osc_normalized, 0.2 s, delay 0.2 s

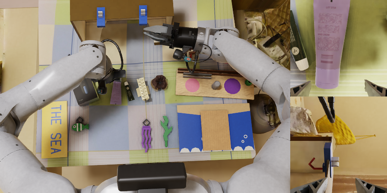R 489 -14 262, 23 97 1, 1 -1 100, 24. L 393 125 77, 4 -11 -99, 6 99 -11, 47. Camera 91 11 1116, 22 -1 -98, -5 -100 0

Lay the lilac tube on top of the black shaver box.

[0.000, 0.000, 0.000, 0.000, 0.000, 0.000, 0.42, 0.007, -0.026, -0.023, 0.046, 0.009, -0.020, -0.12]
